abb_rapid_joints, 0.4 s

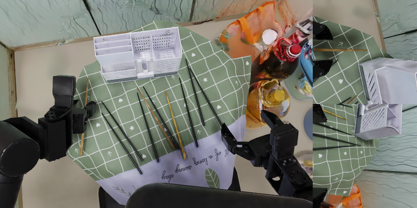R joints 57 -8 -3 -145 -6 27 4, 269 -216 154, 80 15 -58, 16 -99 -2, 82. L joints 2 38 -9 -123 70 70 39, 379 224 98, 47 -10 -88, -25 -97 -2, 4. Camera 176 35 908, 21 -3 -98, -16 -99 0
T_ROB_R: MoveAbsJ [57.3,-8.5,-2.8,-145.1,-6.2,27.5,4.3], vmax, fine, tool0;
T_ROB_R: g_MoveTo 82.4;
T_ROB_L: MoveAbsJ [2.4,38.2,-9.4,-122.7,69.8,70.3,38.5], vmax, fine, tool0;
T_ROB_L: g_MoveTo 4.5;

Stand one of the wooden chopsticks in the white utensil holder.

T_ROB_L: MoveAbsJ [2.7,39.2,-9.9,-122.8,70.3,69.1,38.8], vmax, fine, tool0;
T_ROB_L: g_MoveTo 0.0;
